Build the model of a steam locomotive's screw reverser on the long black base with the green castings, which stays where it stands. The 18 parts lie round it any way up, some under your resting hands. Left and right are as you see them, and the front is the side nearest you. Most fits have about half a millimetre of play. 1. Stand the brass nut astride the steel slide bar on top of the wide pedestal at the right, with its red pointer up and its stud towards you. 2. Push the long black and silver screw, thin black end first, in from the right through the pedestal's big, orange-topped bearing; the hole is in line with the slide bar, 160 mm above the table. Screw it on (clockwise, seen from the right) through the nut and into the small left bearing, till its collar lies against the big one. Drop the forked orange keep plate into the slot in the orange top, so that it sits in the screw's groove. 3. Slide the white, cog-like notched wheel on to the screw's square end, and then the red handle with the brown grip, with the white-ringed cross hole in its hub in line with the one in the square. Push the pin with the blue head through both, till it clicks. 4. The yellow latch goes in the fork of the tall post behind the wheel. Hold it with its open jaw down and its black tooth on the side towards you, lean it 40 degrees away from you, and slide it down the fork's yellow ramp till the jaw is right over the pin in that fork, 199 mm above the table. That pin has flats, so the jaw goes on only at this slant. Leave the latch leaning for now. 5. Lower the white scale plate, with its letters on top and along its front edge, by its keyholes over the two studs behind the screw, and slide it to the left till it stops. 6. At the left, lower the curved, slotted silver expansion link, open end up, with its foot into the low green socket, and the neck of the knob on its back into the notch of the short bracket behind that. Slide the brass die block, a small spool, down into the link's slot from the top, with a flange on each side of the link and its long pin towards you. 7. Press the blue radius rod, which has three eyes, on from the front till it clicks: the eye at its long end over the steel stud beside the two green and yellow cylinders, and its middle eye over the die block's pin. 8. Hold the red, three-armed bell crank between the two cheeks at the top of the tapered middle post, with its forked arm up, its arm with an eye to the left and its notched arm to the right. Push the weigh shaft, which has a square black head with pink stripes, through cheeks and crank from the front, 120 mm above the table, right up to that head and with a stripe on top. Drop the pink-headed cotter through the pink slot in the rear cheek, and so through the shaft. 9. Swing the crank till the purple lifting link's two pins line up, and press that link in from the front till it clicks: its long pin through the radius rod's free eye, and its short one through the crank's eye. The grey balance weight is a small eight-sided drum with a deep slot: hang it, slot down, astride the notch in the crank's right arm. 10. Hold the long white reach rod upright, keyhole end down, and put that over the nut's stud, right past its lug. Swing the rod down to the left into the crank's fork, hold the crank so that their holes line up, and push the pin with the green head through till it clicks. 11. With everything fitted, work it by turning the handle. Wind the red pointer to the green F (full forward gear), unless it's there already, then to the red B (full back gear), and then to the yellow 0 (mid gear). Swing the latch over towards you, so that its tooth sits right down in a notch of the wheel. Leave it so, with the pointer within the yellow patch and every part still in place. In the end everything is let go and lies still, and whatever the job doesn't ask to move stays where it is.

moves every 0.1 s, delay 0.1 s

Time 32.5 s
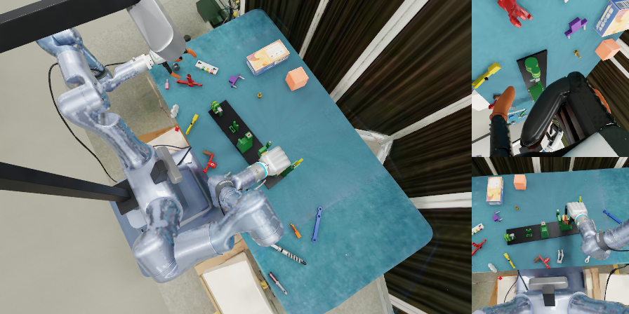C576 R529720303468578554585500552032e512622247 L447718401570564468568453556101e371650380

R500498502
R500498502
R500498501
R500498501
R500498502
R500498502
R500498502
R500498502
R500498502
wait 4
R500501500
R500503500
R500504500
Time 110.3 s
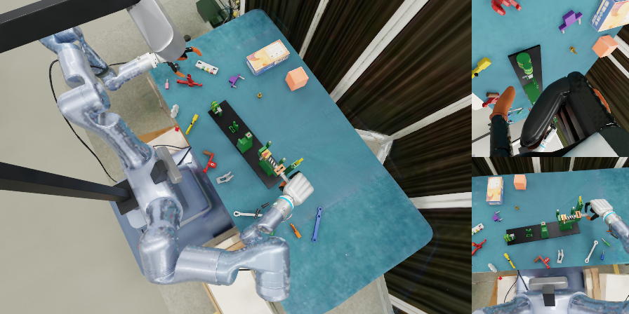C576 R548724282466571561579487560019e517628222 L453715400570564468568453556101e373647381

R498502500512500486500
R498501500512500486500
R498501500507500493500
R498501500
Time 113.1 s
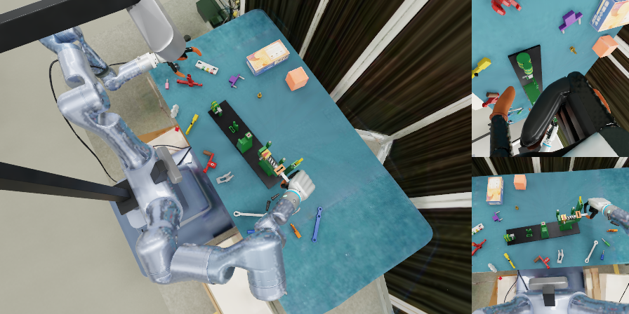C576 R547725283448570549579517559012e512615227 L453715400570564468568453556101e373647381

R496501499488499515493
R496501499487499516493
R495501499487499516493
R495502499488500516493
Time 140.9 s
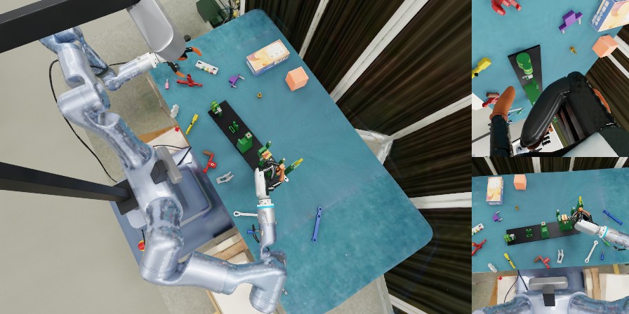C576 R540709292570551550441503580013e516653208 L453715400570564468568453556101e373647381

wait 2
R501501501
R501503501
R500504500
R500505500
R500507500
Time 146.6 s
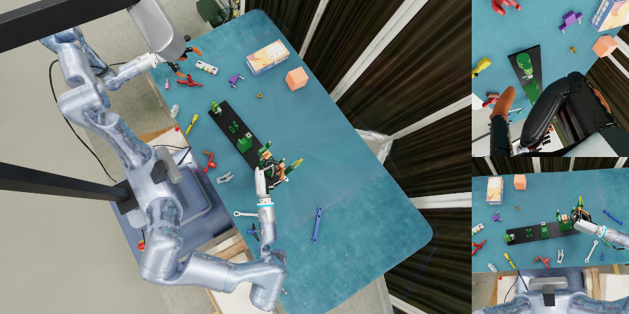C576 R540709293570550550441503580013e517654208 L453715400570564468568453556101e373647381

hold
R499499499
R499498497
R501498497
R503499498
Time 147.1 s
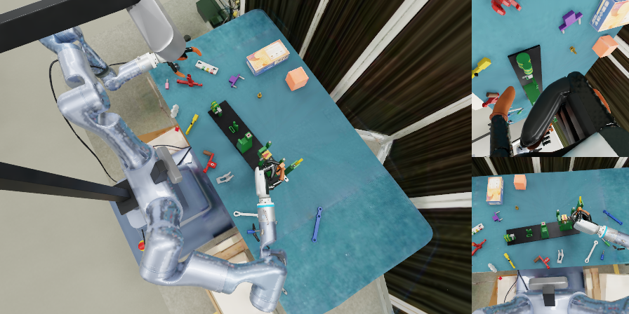C576 R540709293570550550441503580013e517653208 L453715400570564468568453556101e373647381

R502500498
hold
hold
hold
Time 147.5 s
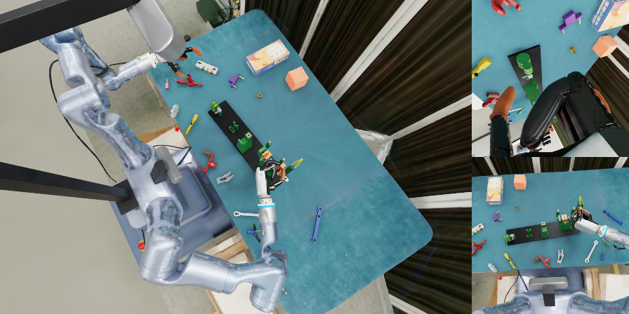C576 R540709293570550550440503580013e517653208 L453715400570564468568453556101e373647381

R500502499
R500504499
R499504500
R499503500
R500505500
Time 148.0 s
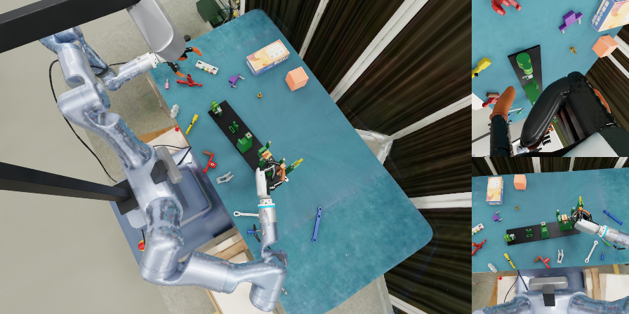C576 R541709292570550551440503580013e516654208 L453715400570564468568453556101e373647381

R500507500
R500500500500500500492
hold
hold
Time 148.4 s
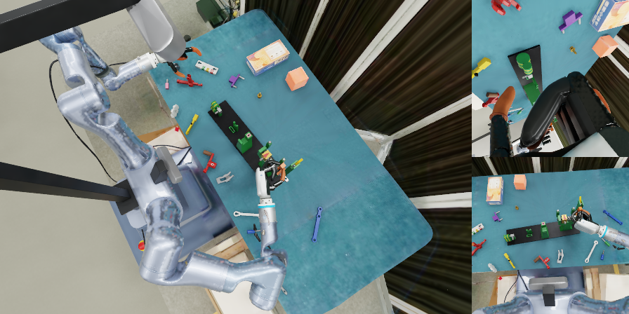C576 R541709293570549551440502580013e516655209 L453715400570564468568453556101e373647381

hold
hold
R500499500
R500497500498500501492
R498498499
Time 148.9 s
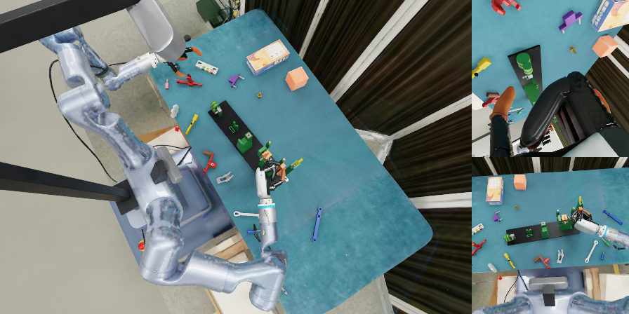C576 R541709292570550551440503580013e516654208 L453715400570564468568453556101e373647381

R496498497
R497500498
hold
hold
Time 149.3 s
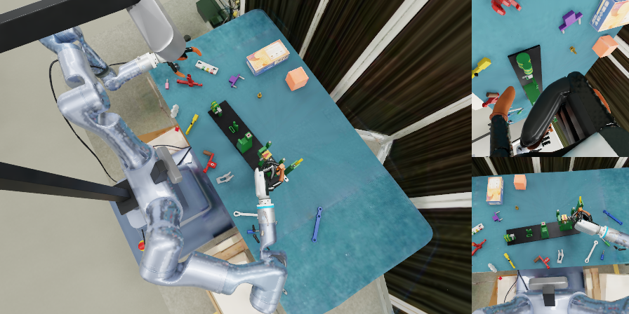C576 R539709292570551550440503580013e516652208 L453715400570564468568453556101e373647381

hold
R500501499
R500503499
R501504500
R500503500
R500505500
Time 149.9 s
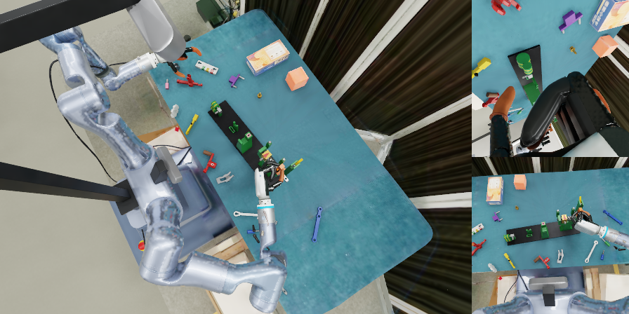C576 R540709292570551550440503580013e516653208 L453715400570564468568453556101e373647381

R500500500
hold
hold
hold
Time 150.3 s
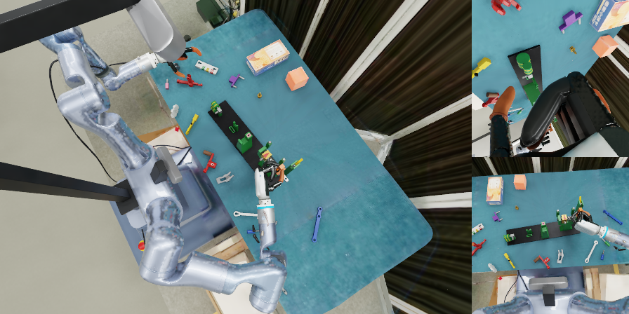C576 R540709292570551550440503580013e516653208 L453715400570564468568453556101e373647381

hold
R500499500
R500497500
R501497502
R503498504
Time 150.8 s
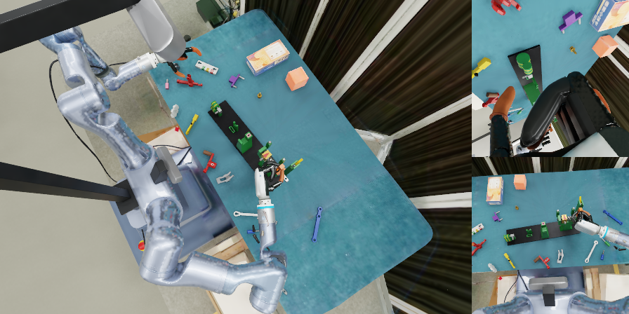C576 R540709292570551550440503580013e516653208 L453715400570564468568453556101e373647381

R503499503
R502499501
hold
hold
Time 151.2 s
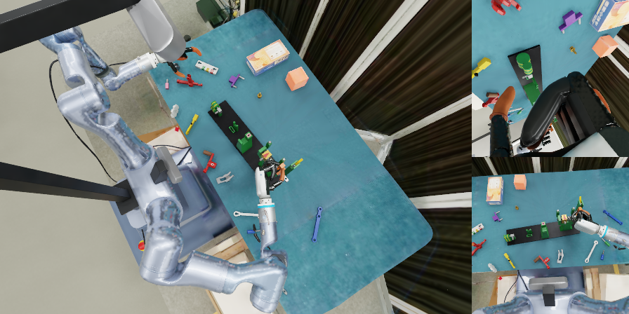C576 R540709293570551550440503580013e517653208 L453715400570564468568453556101e373647381

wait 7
R500502500
R500504500
R500504500
R500505500
R500507499
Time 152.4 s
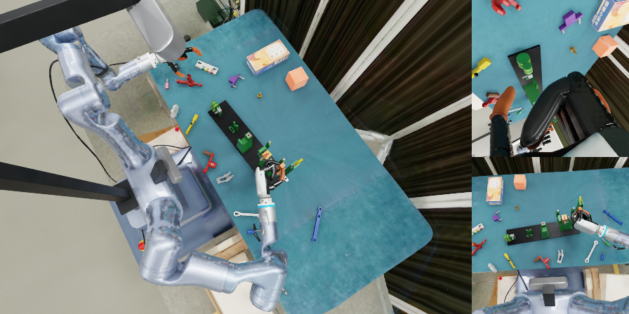C576 R540709293570550551440503580013e517654209 L453715400570564468568453556101e373647381

R500500500500500500492
hold
hold
hold
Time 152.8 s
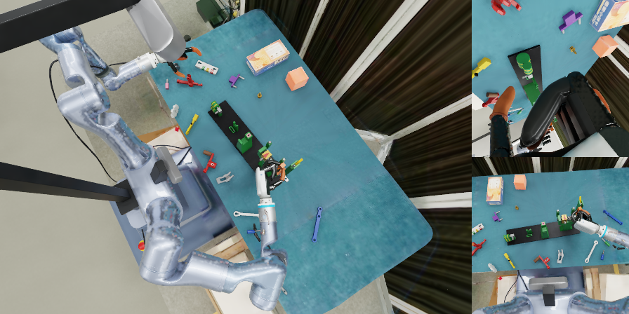C576 R541709293570550551440502580013e517654209 L453715400570564468568453556101e373647381

hold
R499499499
R498497499499500500492
R498498497
R498499495
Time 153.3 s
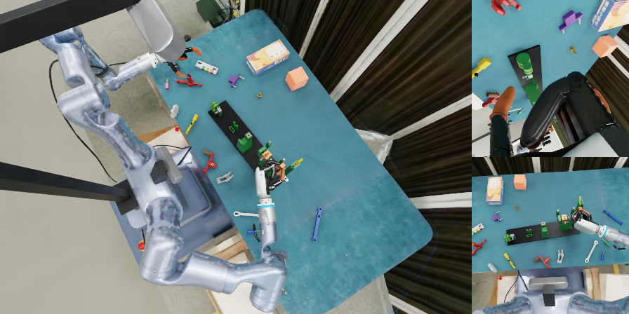C576 R540709293570550550440503580013e517653208 L453715400570564468568453556101e373647381

R498500496
R499500498
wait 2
R499502499
R499503499
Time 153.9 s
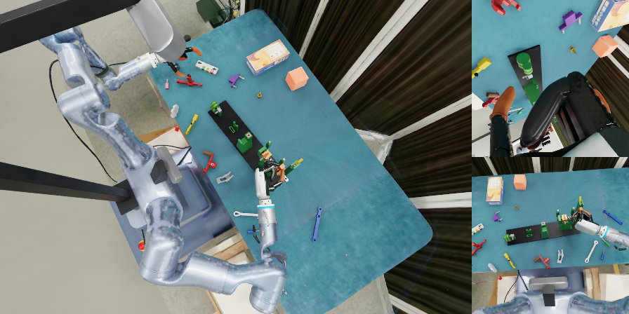C576 R540709292570550550440503580013e516653208 L453715400570564468568453556101e373647381

R500504500
R500503500
R500504499
R500506499
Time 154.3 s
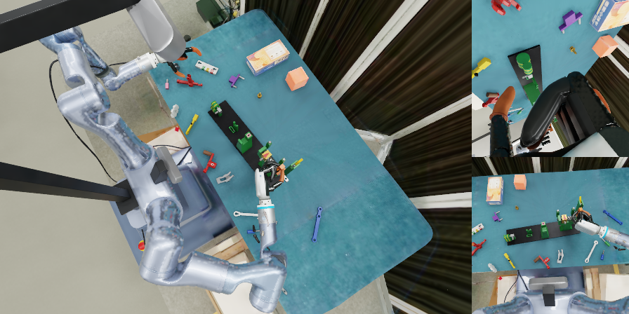C576 R540709292570550551440503580013e516654208 L453715400570564468568453556101e373647381

R500500500
R500500500500500500492
hold
hold
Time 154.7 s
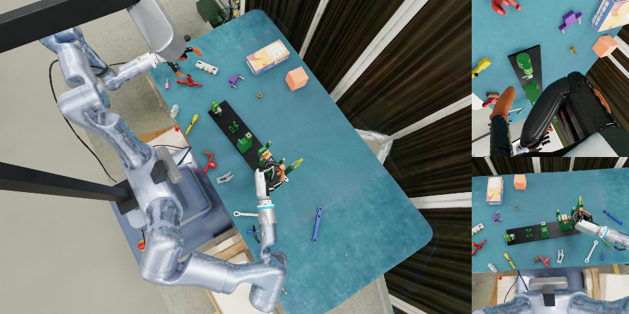C576 R540709292570550551440503580013e516654208 L453715400570564468568453556101e373647381

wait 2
R500499499
R499497499498500501492
R501497500
R504498503
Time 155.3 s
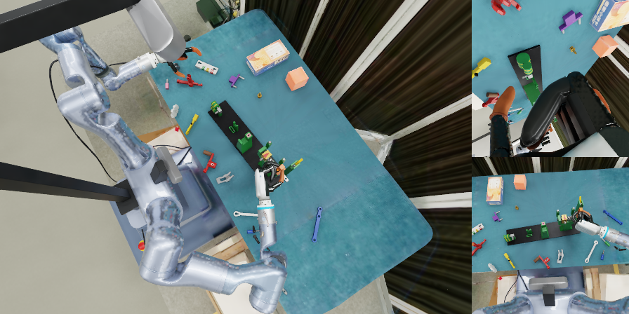C576 R540709291570551550440503580013e516653208 L453715400570564468568453556101e373647381

R503499502
R502499501
hold
hold
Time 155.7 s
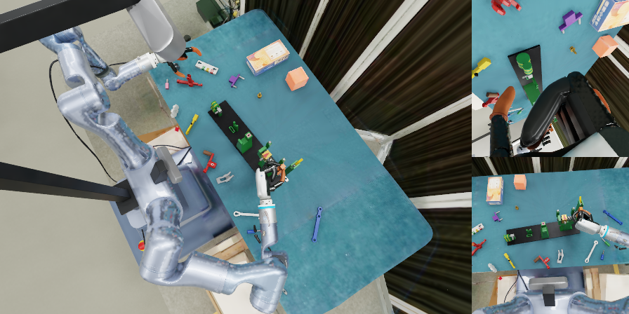C576 R541709292570551550440504580013e517653208 L453715400570564468568453556101e373647381

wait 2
R500501501
R500504501
R500504500
R500505499
R500507499
